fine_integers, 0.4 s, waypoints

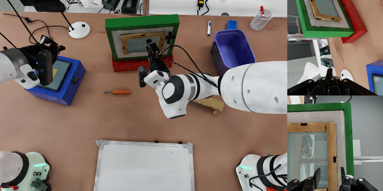R 513 -19 276, 95 31 0, 0 -1 100, 44. L 438 330 344, 73 -37 -57, -51 25 -82, 0. Camera 0 2 927, 38 0 -93, 1 -100 1
51275,-1940,27575,10483,14400,14455,4426,43765,32959,34360,-12691,20624,-10836,46

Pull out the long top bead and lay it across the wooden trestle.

55499,-1301,27705,10428,14493,14332,4464,43774,32966,34356,-12679,20628,-10831,11
